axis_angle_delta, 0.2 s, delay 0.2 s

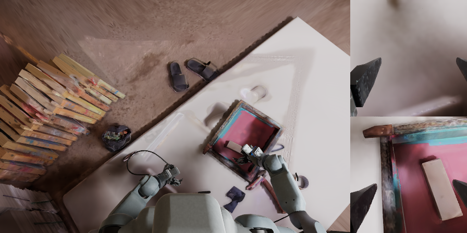R 423 -342 153, 41 40 -82, 74 -68 4, 92. L 302 18 158, 36 -48 -80, -83 -55 -5, 89. Camera 53 22 1569, 39 1 -92, 0 -100 -1

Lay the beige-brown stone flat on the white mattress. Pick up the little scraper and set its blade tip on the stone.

right position: 3.4 -3.6 -2.1; rotation: -0.33 0.42 0.84 8.9; gripper: 9.1
left position: -2.1 -5.0 -2.4; rotation: 0.34 0.36 -0.87 11.1; gripper: 8.7
